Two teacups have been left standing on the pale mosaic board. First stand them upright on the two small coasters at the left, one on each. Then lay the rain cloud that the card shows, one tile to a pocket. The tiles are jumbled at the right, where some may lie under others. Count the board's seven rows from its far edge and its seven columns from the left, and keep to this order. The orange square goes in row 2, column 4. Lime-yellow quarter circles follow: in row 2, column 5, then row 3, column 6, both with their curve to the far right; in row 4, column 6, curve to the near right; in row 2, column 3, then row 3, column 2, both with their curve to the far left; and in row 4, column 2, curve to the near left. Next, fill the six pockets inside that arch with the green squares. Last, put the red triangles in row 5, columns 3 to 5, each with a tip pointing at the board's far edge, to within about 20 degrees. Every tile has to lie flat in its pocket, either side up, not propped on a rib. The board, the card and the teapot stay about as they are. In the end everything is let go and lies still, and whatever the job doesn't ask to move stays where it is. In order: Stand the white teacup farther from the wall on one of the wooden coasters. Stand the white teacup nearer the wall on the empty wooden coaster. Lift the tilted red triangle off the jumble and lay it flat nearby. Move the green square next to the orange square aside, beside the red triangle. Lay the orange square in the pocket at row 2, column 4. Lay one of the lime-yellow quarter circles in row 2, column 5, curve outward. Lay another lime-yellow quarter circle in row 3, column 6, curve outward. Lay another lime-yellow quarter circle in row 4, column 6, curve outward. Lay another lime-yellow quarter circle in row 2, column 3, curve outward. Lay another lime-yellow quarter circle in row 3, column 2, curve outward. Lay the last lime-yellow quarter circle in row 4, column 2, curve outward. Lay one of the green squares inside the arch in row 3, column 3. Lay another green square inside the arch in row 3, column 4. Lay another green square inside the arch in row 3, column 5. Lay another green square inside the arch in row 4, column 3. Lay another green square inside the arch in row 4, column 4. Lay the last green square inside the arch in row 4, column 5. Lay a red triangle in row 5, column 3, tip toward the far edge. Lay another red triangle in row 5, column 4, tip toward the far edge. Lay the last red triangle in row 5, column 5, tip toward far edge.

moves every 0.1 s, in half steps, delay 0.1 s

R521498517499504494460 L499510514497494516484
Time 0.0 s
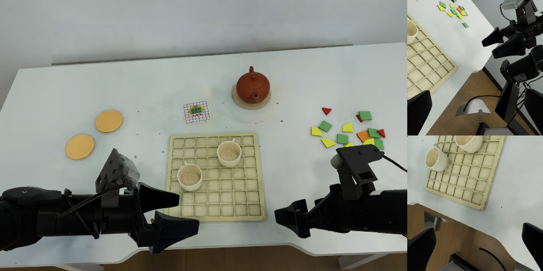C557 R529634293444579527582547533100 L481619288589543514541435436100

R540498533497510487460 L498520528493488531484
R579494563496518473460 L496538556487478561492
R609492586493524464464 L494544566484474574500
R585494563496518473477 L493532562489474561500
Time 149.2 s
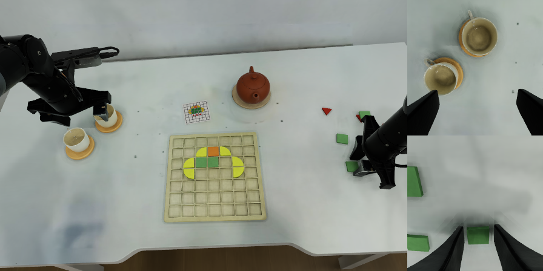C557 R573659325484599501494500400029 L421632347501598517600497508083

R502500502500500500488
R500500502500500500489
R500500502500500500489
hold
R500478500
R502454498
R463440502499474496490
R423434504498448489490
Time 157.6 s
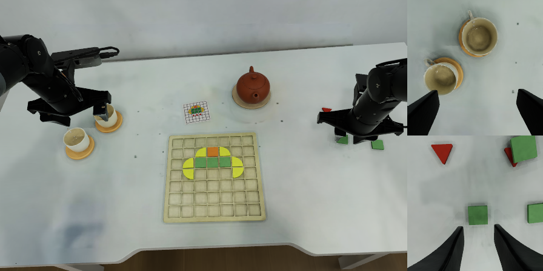C557 R569654341503599514597501477034 L421632347501598517600497508083

hold
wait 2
R498510500
R498520500496500501500
R500524500
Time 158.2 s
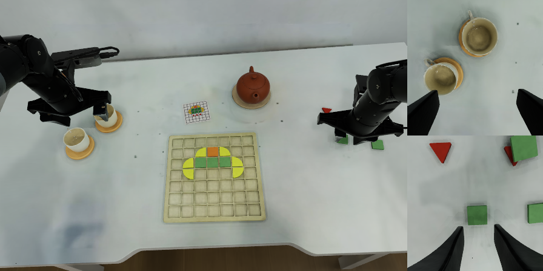C557 R569655341503599514597501477034 L421632347501598517600497508083

R502524502
R501516506
R500510508
R500504508
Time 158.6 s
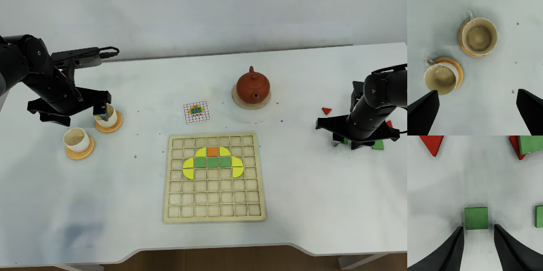C557 R569659340502599512597501477034 L421632347501598517600497508083

R501500506
R499500506
R501500506
R501500504
R499500504
R499500504
R499500504
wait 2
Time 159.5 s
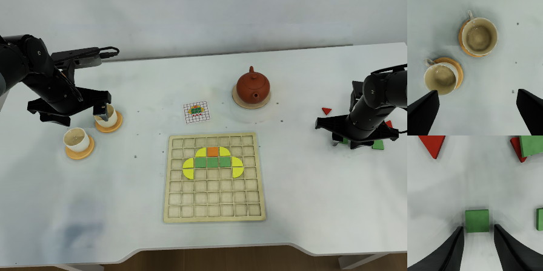C557 R569659341502599512597501477034 L421632347501598517600497508083

hold
hold
R500500500500500498478
R500500500500500498478
R500500500500500498488
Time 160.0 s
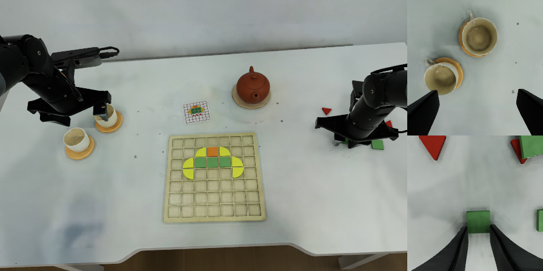C557 R569659341502599513597501477024 L421632347501598517600497508083

R498500500500500498489
R500500498500498498489
R500500498500498500489
R497478495
